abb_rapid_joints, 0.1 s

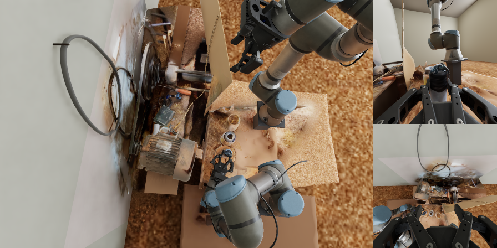R joints -44 -80 -42 -128 72 44, 376 -172 820, 47 1 -88, -1 -100 -1, 87. L joints -66 -132 -133 -94 43 -176, 260 8 99, -35 -94 0, -93 35 -9, 45. Camera 487 198 1403, 2 -26 -97, -100 -7 0
T_ROB_R: MoveAbsJ [-43.5,-80.2,-42.1,-128.0,71.9,43.6], vmax, fine, tool0;
T_ROB_R: g_MoveTo 87.0;
T_ROB_L: MoveAbsJ [-66.1,-131.5,-132.7,-94.4,43.1,-175.8], vmax, fine, tool0;
T_ROB_L: g_MoveTo 45.4;

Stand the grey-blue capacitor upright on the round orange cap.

T_ROB_L: MoveAbsJ [-66.2,-132.0,-132.6,-93.9,43.1,-175.8], vmax, fine, tool0;
T_ROB_L: g_MoveTo 5.9;
